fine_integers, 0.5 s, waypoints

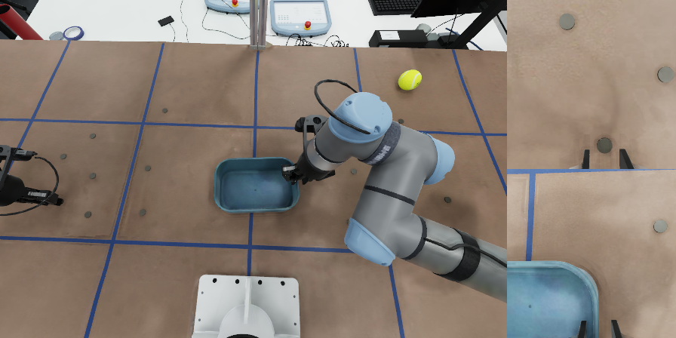R 386 -137 76, -1 10 -100, 7 -99 -10, 30. L 316 587 29, 0 0 -100, -1 -100 0, 35. Camera 199 -14 647, 36 1 -93, 3 -100 0
38602,-13706,7600,-30437,-1002,105,2968,31640,58686,2949,31405,-195,27,3531

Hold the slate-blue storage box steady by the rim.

38500,-13488,6857,-30426,-1024,24,2960,31833,58636,2306,31410,-154,62,3481
